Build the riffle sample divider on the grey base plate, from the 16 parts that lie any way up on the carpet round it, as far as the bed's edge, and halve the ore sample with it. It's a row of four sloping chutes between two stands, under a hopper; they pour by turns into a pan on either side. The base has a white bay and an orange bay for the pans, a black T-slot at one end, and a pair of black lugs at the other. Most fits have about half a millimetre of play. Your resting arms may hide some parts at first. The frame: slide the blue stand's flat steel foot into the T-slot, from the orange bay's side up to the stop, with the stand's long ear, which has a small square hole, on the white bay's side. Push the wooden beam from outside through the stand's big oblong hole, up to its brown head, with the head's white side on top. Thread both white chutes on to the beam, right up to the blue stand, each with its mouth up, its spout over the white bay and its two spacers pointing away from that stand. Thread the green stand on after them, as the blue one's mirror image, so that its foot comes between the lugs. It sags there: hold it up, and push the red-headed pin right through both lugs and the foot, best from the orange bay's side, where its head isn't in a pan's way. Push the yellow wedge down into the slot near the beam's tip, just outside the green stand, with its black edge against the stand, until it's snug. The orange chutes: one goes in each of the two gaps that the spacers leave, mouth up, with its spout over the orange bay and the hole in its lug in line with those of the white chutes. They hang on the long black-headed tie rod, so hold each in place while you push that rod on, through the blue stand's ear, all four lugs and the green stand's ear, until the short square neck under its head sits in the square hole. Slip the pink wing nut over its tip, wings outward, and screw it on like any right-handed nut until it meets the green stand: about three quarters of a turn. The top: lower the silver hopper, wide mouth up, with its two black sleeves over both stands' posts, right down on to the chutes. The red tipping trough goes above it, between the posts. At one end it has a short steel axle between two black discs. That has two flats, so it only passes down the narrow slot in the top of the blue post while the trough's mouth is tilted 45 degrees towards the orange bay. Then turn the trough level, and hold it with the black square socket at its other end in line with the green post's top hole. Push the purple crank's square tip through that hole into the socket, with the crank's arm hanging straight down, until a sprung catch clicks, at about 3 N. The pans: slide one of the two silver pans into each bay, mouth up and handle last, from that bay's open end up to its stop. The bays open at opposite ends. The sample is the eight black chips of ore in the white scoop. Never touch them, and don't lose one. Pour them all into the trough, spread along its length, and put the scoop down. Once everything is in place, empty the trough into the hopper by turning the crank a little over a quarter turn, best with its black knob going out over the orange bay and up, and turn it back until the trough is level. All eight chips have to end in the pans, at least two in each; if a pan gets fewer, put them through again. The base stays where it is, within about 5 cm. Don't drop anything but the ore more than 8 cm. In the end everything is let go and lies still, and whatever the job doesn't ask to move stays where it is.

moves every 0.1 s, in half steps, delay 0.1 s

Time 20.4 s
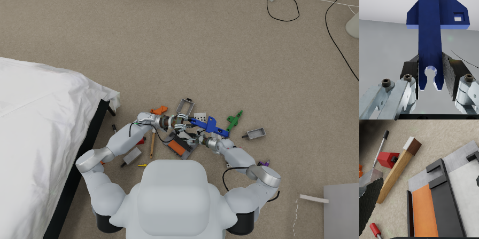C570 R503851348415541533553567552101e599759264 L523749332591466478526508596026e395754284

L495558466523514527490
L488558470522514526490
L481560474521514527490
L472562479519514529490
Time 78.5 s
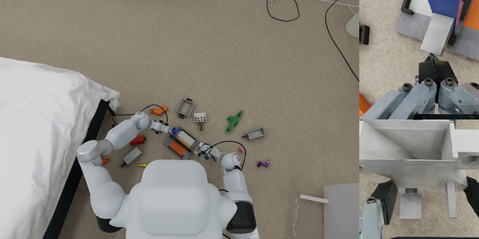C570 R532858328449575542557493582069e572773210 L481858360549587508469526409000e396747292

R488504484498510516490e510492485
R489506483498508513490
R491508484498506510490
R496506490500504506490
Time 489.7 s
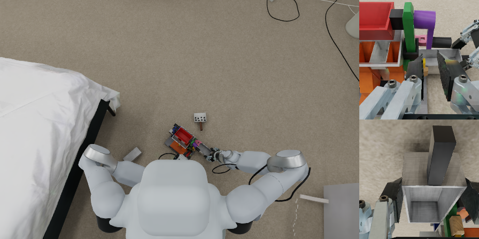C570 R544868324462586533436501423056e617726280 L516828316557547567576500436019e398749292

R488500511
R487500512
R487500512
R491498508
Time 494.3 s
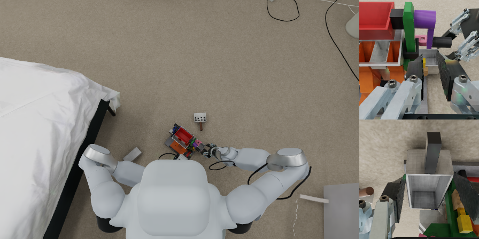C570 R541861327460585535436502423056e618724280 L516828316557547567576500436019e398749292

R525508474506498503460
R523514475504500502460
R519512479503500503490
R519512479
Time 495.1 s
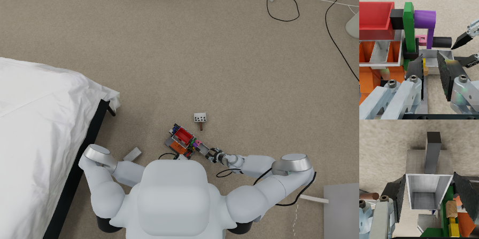C570 R546862323457581540437505422056e621723275 L516828316557547567576500436019e398749292

R515512481
R510508485
R507506490
R507506490
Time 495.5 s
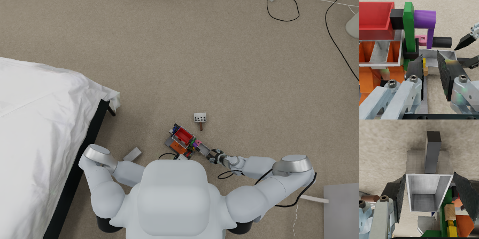C570 R548863322456580541437505422056e621723274 L516828316557547567576500436019e398749292

R504506490
R504506490
R504504490
R506504492
R504504493
R503504494
R503504494
R503504494
R503504494
R503504494
R503504494
R503504494
R503504494
R503504494
R503504494
R503504494
R503504494
R503504494
R503504494
R503504494
R503504494
R503504494
R503504494
R503504494
R503504494
R503504494
R503504494
R503504494
R503504494
R503504494
R503504494
R503504494
R503504494
R503504494500500500520
R503504494500500500520
R502502496500500500517
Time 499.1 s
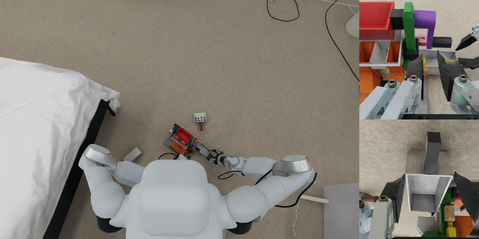C570 R549865319457581539437505422069e621724274 L516828316557547567576500436019e398749292

R493492513503500503506
R494492514
R497494511
R497496508
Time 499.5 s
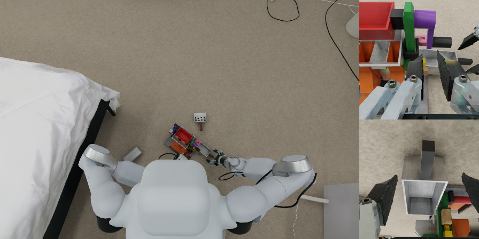C570 R548864320456581540437505422074e621724274 L516828316557547567576500436019e398749292

R496498507
R494502506
R490510510
R485516514
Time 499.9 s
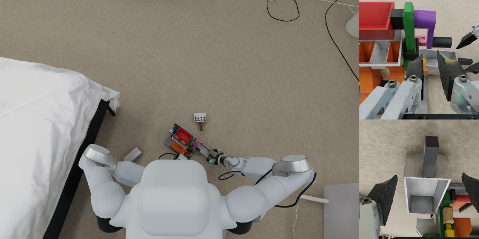C570 R547865321456580540437505422074e620725274 L516828316557547567576500436019e398749292

R484516512
R486516508501500501500
R490514507
R496510501
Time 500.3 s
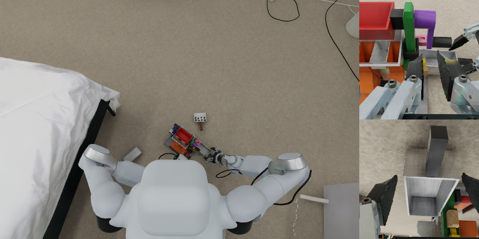C570 R544867324456580541438505422074e618727277 L516828316557547567576500436019e398749292

R496508501
R493510501
R490512504500498503500
R491512505
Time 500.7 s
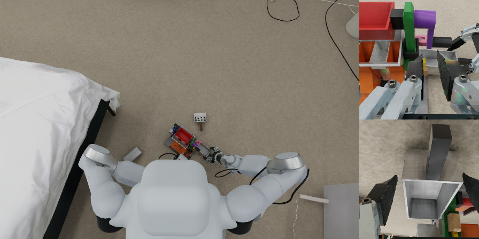C570 R543868325455579541438505422074e617729278 L516828316557547567576500436019e398749292

R499508501
R497504497
R499504496
R499502496
R499502496
R499502496
R499502496
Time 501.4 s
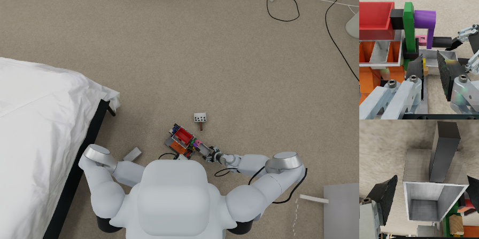C570 R543869326454579541438505422074e616730278 L516828316557547567576500436019e398749292

hold
hold
hold
R500500500500500500469
R500500500500500500469
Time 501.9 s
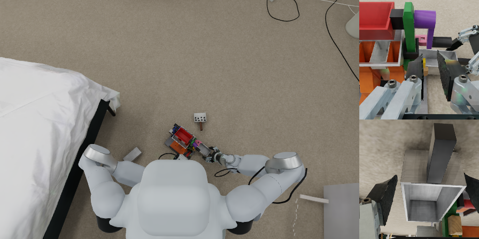C570 R542869326454579541438505422066e616730278 L516828316557547567576500436019e398749292

R500500500500500500477
R500500500500500500487
R500500500500500500487
R500500500500500500487
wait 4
R500496500496500496490
R500492500492500491490
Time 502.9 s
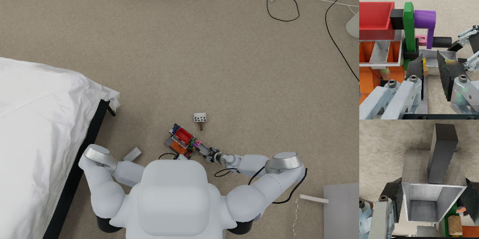C570 R543870326455580540438505422057e616729279 L516828316557547567576500436019e398749292

R499488501490500487490
R497488503490500487490
R491490505493500493490
R488492508
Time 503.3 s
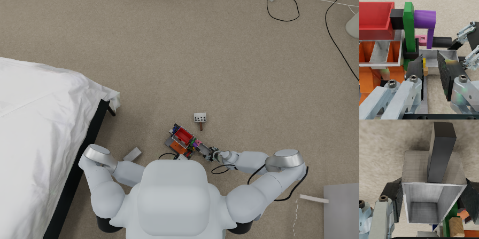C570 R543868326462586534438504422057e616727281 L516828316557547567576500436019e398749292

R486494511
R483496514
R481496515
R484498515
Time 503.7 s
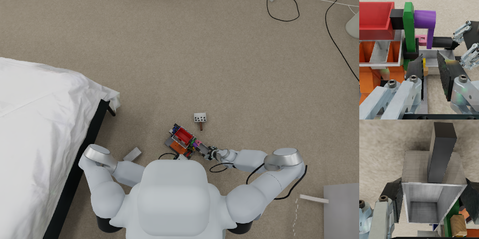C570 R540868327462586534438504422056e615728282 L516828316557547567576500436019e398749292

R484498515
R481498515
R481498515
R481498515
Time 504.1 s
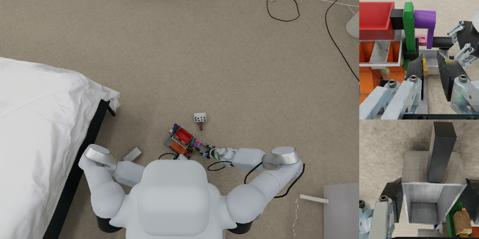C570 R537868330462586534438504422056e613729284 L516828316557547567576500436019e398749292

R487498510
R488498508
R487498510
R487498512
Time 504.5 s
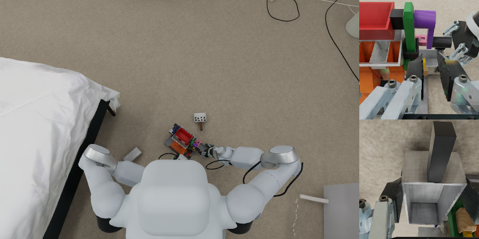C570 R535868332462586534438504422056e612729285 L516828316557547567576500436019e398749292

R488498511
R487500510
R487500510
R493500507
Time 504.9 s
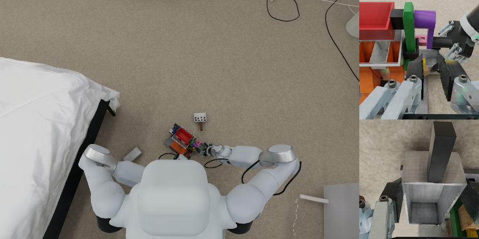C570 R533868333462586534438504422056e611730286 L516828316557547567576500436019e398749292

hold
hold
hold
R500500500499500499526
R500500500499500499526
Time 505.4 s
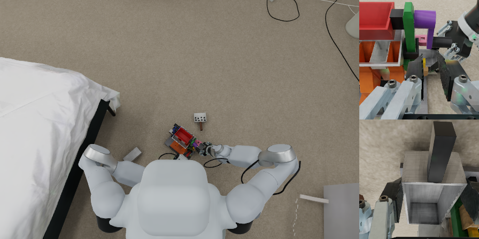C570 R533868333462586534438504422060e611730286 L516828316557547567576500436019e398749292

R499498501500498500520
R500498503500498500506
hold
hold
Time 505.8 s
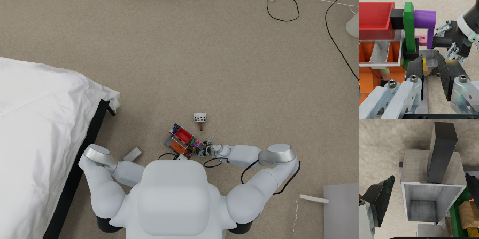C570 R533868334462586534438504421080e611729286 L516828316557547567576500436019e398749292

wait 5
R509480492
R517460483
R523452478
R520454475501502501500
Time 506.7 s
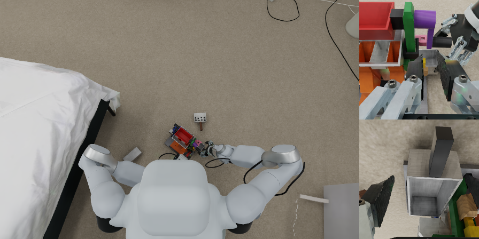C570 R536862331463586534439504421080e615726284 L516828316557547567576500436019e398749292

R520470475504502504460
R518486475504500504460
R522498474504500504460
R522500474503500506460
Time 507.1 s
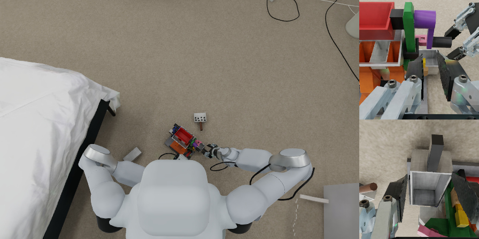C570 R541858328460584537438506422040e620721279 L516828316557547567576500436019e398749292

R525502471501502504460
R523500475503502503473
R523500472504500504491
R522500474503500506500
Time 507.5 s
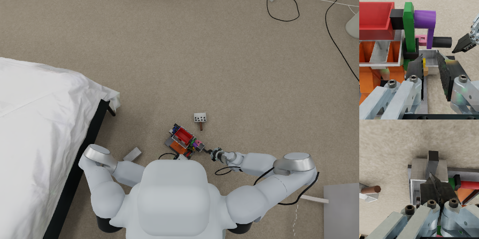C570 R545857324458581540438506422000e622720275 L516828316557547567576500436019e398749292

R519512476
R515520486
R507518490501500501500
R502516493e499516493
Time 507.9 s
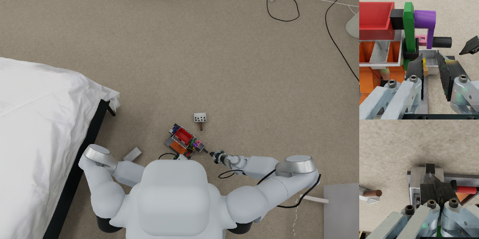C570 R548859321456580540438505422000e623721273 L516828316557547567576500436019e398749292

R502518493
R500516497
R500516500
R500514500
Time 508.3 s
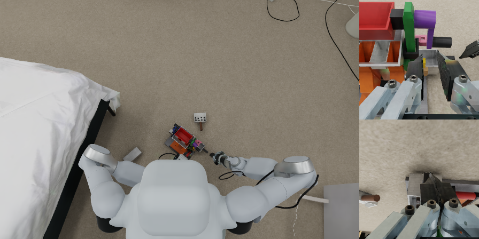C570 R548863321456580540438506422000e622723272 L516828316557547567576500436019e398749292

R499508499
hold
hold
hold
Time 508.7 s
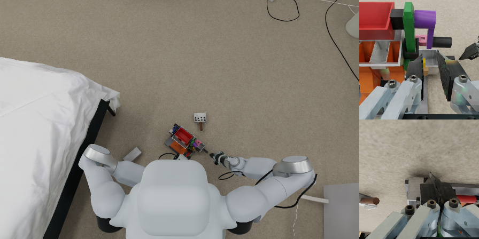C570 R548864321456580540438505422000e621724273 L516828316557547567576500436019e398749292

R493500504
R486498508
R483498514
R480498516
R480496519
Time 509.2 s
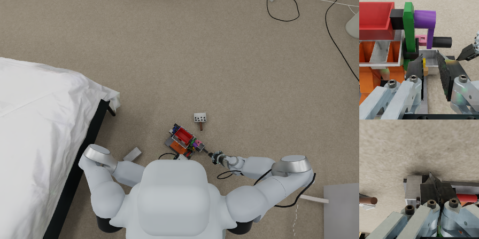C570 R545864322456581540438505422000e621725274 L516828316557547567576500436019e398749292

R483496519
R487496518
R493498513
R494498511
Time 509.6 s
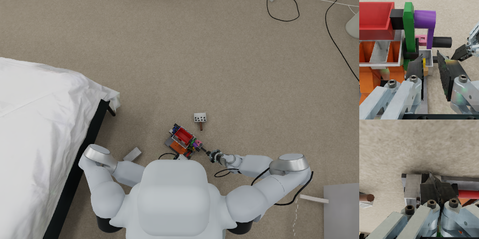C570 R542864324456581540438505422000e619726276 L516828316557547567576500436019e398749292

R491498514
R487496515
R490496515
R494496511
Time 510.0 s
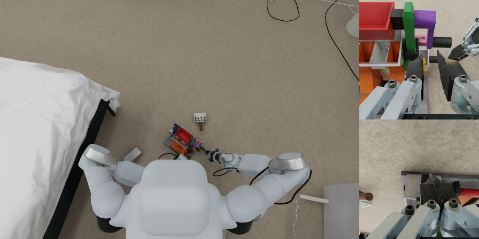C570 R541864326456581540438505422000e619727277 L516828316557547567576500436019e398749292

R498498507
R500498506
R500498506
R500498506
R500498506
R500498506
R500498503
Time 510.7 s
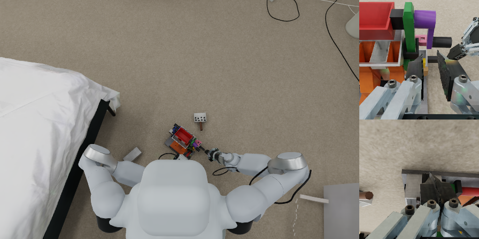C570 R540864326456580540438505422000e618727277 L516828316557547567576500436019e398749292

hold
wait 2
R494500508
R490500515
R480498522
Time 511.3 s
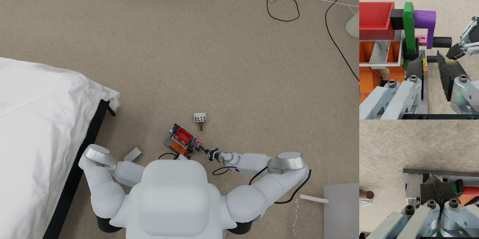C570 R539864328456580540437505422000e618727278 L516828316557547567576500436019e398749292

R478500521
R483500514
R487500510
R490502510
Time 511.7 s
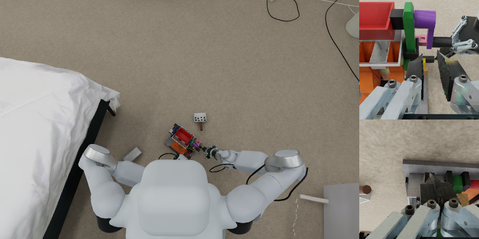C570 R536864331456581540438505422000e616728280 L516828316557547567576500436019e398749292

R487500512
R491500508
R493500507
R493502507
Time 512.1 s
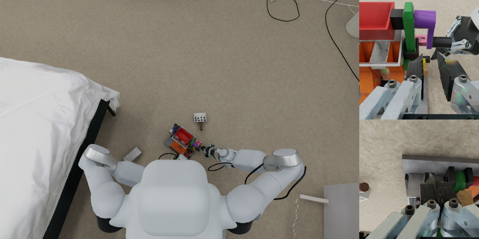C570 R534864333456580540438505422000e615729281 L516828316557547567576500436019e398749292

R491500508
R491500508
R494500506
hold
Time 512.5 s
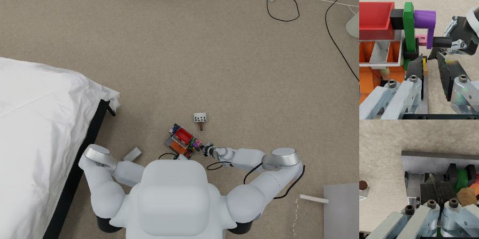C570 R532864334456581540438505422000e614729282 L516828316557547567576500436019e397749291

hold
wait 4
R504496496 L470506498496500504540
R510492490 L441512496493502507540
R516492488 L429514495493502510540
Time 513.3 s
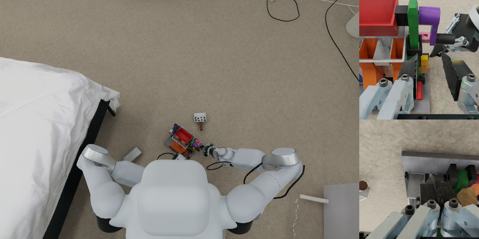C570 R533863334456580541437505422000e615728281 L510829316556551566576500435048e394746291

R523482475 L432512493491502511540
R529470467 L435510493490504510540e443460474
R532466464 L432510495491504508529e443460469
R519482474 L429508498491500508514
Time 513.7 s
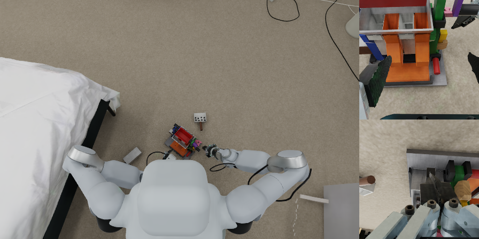C570 R538857331456580541437506422000e618725278 L495832315553559561575501434097e383737287

R506496483 L431508497491502508505
R502502487 L434510494491504508500
R503504489 L431512497490502510500
R505506487 L432512495490502510500
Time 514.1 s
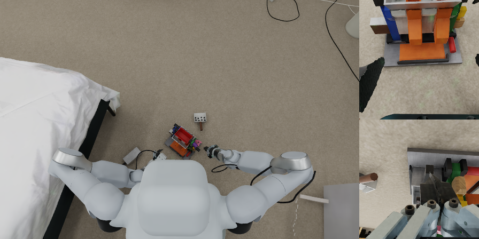C570 R538856330456580541437506422000e620723277 L481834314550566556574501432101e373728281

R505506487 L432510495491502508500e461462459
R504504490 L429512495491502508500e463464455
R502502493 L429510498493502510500
R500502494 L432510501493502510500
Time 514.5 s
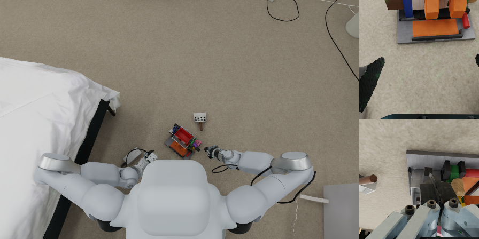C570 R539856329456580541437505422000e620723277 L467837313547573550572501431101e366720275

L431512497491502508500
L425514497490502510500
L424514498491502511500
L428512500493502510500
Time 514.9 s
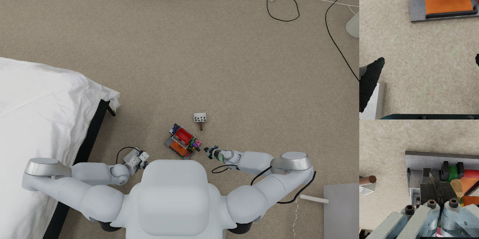C570 R539856329456580540438505422000e620723276 L453839312543579544571501429101e362712268

L426514498491502511500e483476459
L425514499491502511500e484480460
L428512502493500510500
L426512501493500510500
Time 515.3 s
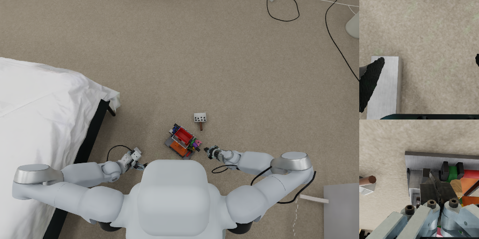C570 R539857329456580540438505422000e620723276 L438842310538585538570501428101e359707261

L433510503494502508500
L455508504496502507500
L462508500496500504500
L465506498496500504500
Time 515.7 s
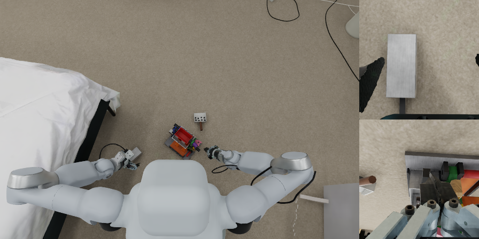C570 R539857329456580540438505422000e620723276 L429843310535587534569501427101e357704258

L462508500497500506500
L472506499496502504500
L475506499
L479504501
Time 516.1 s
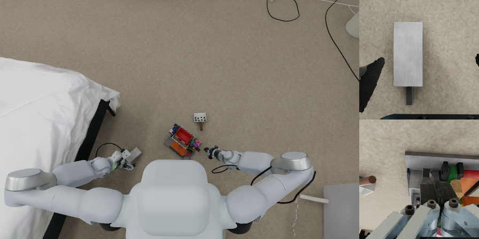C570 R539857329456580540438505422000e620723276 L422844310533589531568501427101e357703256

L482504498497500503500
L482504498
L484502501
L483502500498500504500
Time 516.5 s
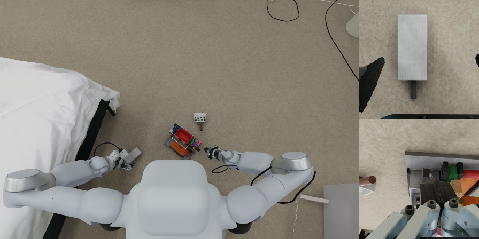C570 R539857329456580540438505422000e620723276 L419845310532590530568500427101e357702256

L490502501
hold
hold
hold
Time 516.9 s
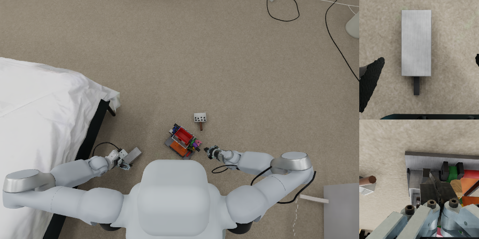C570 R539857329456580540438505422000e620723276 L418845310530591530568501427101e357702256

L503500511503500497500
L507500521504500493500
L504502521504500493500
L499502520504500496500
L501502516
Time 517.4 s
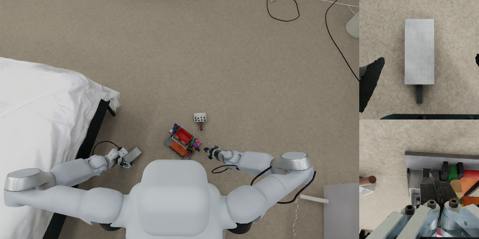C570 R539857329456580540438505422000e620723276 L419845314534588532568501427101e357703257

L504500516503500497500
L504500516504500496500
L501500516504500496500
L501502510
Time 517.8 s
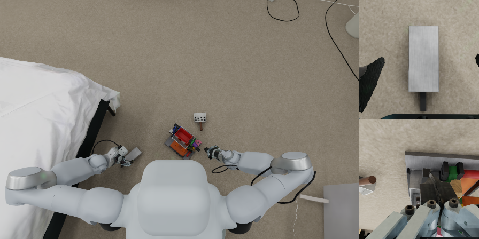C570 R539857329456580540438505422000e620723276 L420845317536587534568501427101e357703258

L500500506
hold
hold
hold
L496530498500500500473
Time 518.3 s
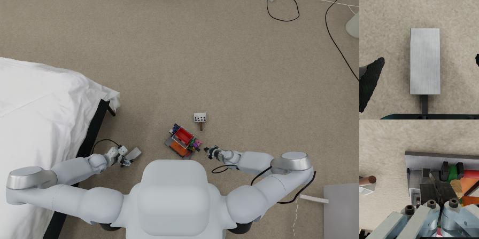C570 R539857329456580540438505422000e620723276 L420845317536587535568501427101e358705259

L490560493500500500473
L488548490499500501480
L483550485497498503494
L489560491
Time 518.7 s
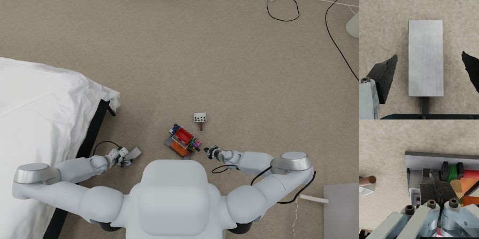C570 R539857329456580540438505422000e620723276 L419854317537586535568501427074e360709264

L490550487
L487544493
L496542501
L500542500
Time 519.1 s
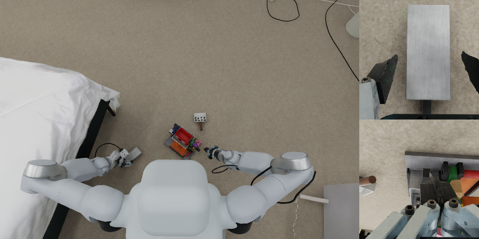C570 R539857329456580540438505422000e620723276 L419864316537586535568500427074e362715268

L496526498e506522500
L499520501e504518496
L503518506
L507516507
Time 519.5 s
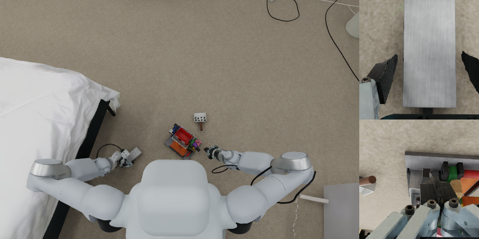C570 R539857329456580540438505422000e620723276 L419869316536587534568501427074e364719270

L506514506
L504510504
L503510503
L503512506
